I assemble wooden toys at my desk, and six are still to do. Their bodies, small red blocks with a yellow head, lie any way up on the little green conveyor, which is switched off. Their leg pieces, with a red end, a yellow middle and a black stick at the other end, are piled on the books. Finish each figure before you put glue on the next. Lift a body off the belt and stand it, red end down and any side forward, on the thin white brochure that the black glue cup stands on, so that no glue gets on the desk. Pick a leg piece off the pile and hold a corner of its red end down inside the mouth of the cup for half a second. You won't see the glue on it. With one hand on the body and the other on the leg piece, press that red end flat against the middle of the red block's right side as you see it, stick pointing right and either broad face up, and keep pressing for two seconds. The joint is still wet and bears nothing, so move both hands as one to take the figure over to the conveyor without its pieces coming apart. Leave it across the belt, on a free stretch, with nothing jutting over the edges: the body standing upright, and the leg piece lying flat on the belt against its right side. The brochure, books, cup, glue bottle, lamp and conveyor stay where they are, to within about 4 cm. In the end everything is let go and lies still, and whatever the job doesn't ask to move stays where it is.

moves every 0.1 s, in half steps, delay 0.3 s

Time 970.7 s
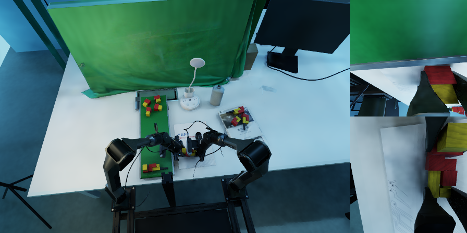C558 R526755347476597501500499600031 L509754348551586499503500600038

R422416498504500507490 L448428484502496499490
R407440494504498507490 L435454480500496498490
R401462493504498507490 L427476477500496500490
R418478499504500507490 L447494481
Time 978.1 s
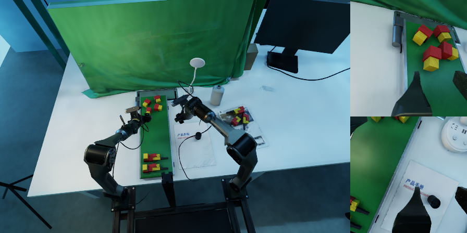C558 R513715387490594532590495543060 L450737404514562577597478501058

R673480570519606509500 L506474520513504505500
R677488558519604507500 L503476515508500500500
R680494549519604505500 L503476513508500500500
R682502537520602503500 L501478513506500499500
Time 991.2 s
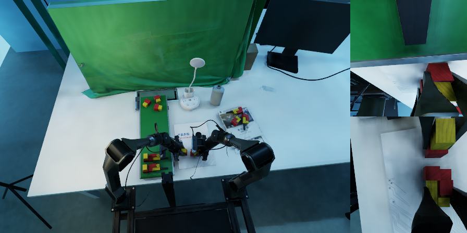C558 R528755348462593501504501600035 L509754348551586499503500600028

R490496498
R490494498
R492496498 L501498502
R494496499 L501498502
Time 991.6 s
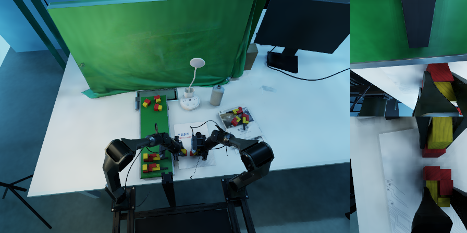C558 R527755348462592501504501600035 L509754347550587498504500600028

R496496501
hold
hold
hold
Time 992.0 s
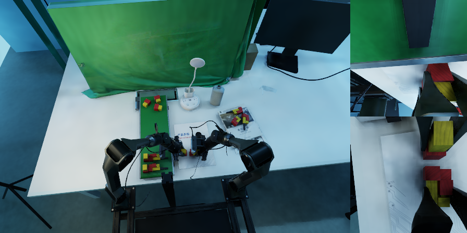C558 R526755348461592501504501600035 L509754347550587498504500600028

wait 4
R496500501502500499490 L500500502
R493502503504502499490 L500504502
R487502503 L501506502
R485500505 L500510502
R481500504 L501510504
R480500506502500500490 L501510504
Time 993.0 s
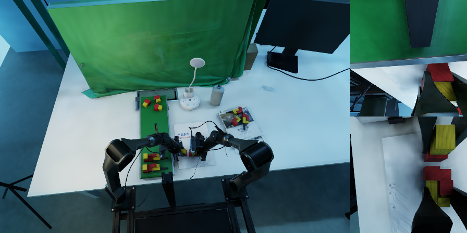C558 R525755348461592501503500600035 L509754347550586498504500600028

R486500507502500500490 L505510503502500499490
R483498510503500503490 L511510505
R484498508 L513512505505500497490
R486498509 L515512506
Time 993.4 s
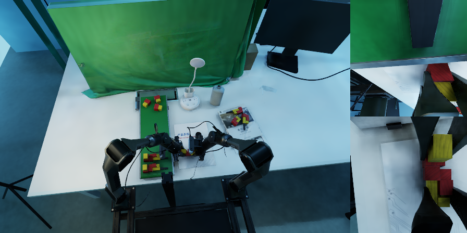C558 R523754348461592503503498600035 L509754347551586497504500600028

R486498509 L515512506
R486498509 L515512506
R486498509 L515512506
R486498509 L515512506
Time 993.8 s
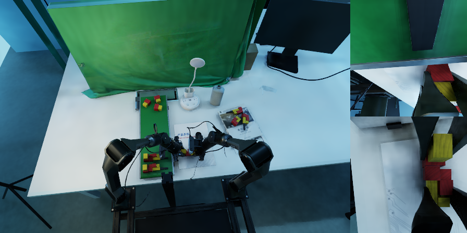C558 R523754348461592503503498600035 L509754347552585498504500600028

R486498509 L515512506
R486498509 L515512506
R486498509 L515512506
R486498509 L515512506
R486498509 L515512506
R486498509 L515512506
R486498509 L515512506
R486498509 L515512506
R486498509 L515512506
R486498509 L515512506
R486498509 L515512506
R486498509 L515512506
R486498509 L515512506
R486498509 L515512506
R486498509 L515512506
R486498509 L515512506
R486498509 L515512506
R486498509 L515512506
R486498509 L515512506
R486498509 L515512506
R486498509 L515512506
R486498509 L515512506
R486498509 L515512506
R486498509 L515512506
R484498508 L515512506
R486498509 L515512506
R486488509 L515492508
R484480508 L515474508
R475452519501498502490 L506448518504494499490
R466424531503492505490 L497422528505490497490
R452418538503488505490 L479418536503486495490
R438424543503486505490 L466424539503484495490
R438442535501488504490 L468442538503486497490
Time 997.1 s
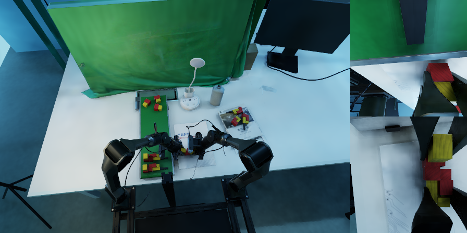C558 R522752350461592503502498600035 L508752348550586500502499600028

R426462526499490504490 L454464528502488499490
R414478517499492504490 L442480519500490498490
R422486510501494504490 L452488513500494498490
R419488501 L448494504
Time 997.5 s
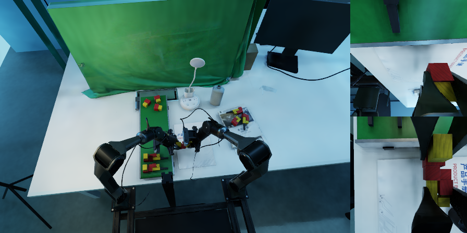C558 R515742356461592500494497600035 L500742353551586504494498600028

R412488498 L441494498
R423488496501502506490 L451494499
R419488495501502506490 L447494498
R411488495503502507490 L439496496500502498490
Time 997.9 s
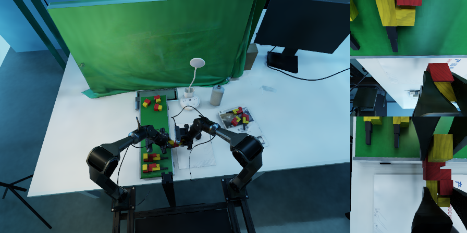C558 R504741358461592499490497599035 L490741354550587505491499600028

R421488496503502507490 L451494499
R417488495503502507490 L445494497
R411486495504502507490 L437496495
R423486496504502507490 L450496496
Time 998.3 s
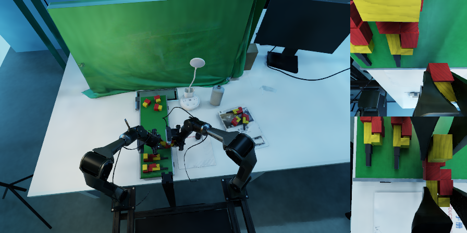C558 R493741356461592498490498599035 L479741353550587505491499600028

R421486496503502507490 L450496494499502498490
R419486495503502507490 L448496494
R427486495503502507490 L454496493
R433488495503502507490 L461498491
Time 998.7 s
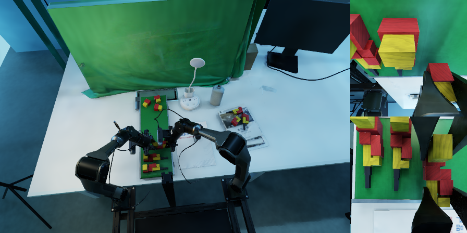C558 R482741355461592498490498599035 L468741352550587505491499600028

R440488494503502507490 L469498491
R450488496503502507490 L479498493
R462498497503502507490 L491506494
R471504499503502507490 L501512496
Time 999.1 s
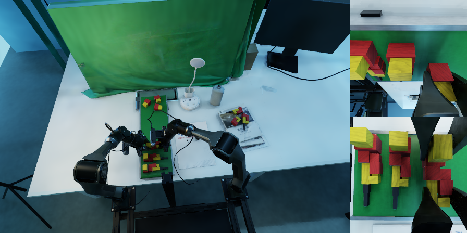C558 R472741355461592498490497599035 L458741351550587505490499600028

R475508500503502507490 L503516497
R476510505502504509490 L504518499
R476510505502504509490 L506520499
R478512505503504507490 L508520500
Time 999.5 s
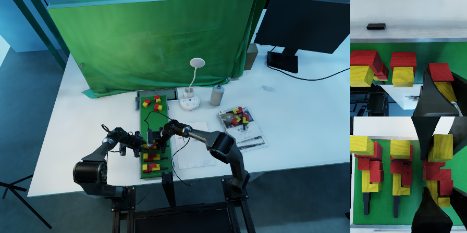C558 R470742354461592498489498599035 L456742351550587505491499600028

R480512506504502507490 L510520500495500497490
R480506506504502507490 L511514498495502497490
R480502506504502509490 L511510498
R481498504502502509490 L509506498
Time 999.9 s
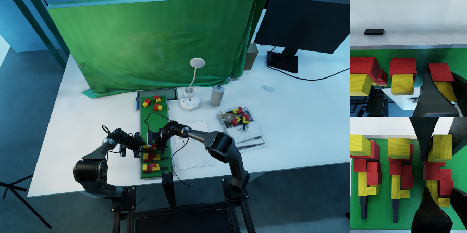C558 R470745354461592498490498600035 L456745351549587506491499600028

R481496504504502509490 L509504498
R480494506504502507490 L511502498
R480494506504502507490 L511502498
R483492504503502507490 L511500498
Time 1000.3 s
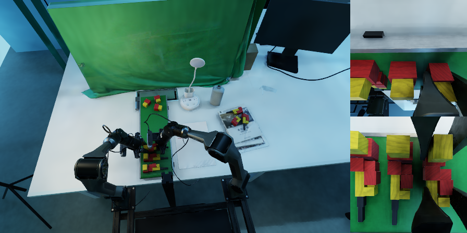C558 R470746354461592498490498599035 L456746351549587505492500600028

R483492504503502507490 L511500498
R483492504503502507490 L511500498
R483492504503502507490 L511500498
R483492504503502507490 L511500498
R489494502503502505490 L506500499
R496498499501500502490 L502500500499500498490
R499506498 L502504500
R500512498500500500490 L502508500500500500490
R500510498 L502508499
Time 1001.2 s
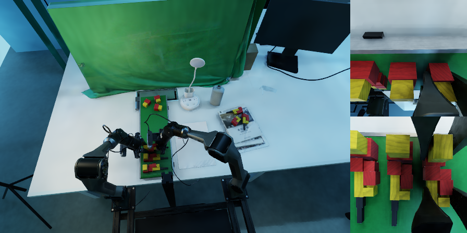C558 R470747354461592498490498599035 L456747351549587504492500600028

R499508498 L502504500
R499506498500500500516 L502504500500500500514
R498504500500500500516 L501504502500500500510
R500506500500500500514 L501502502500500500508
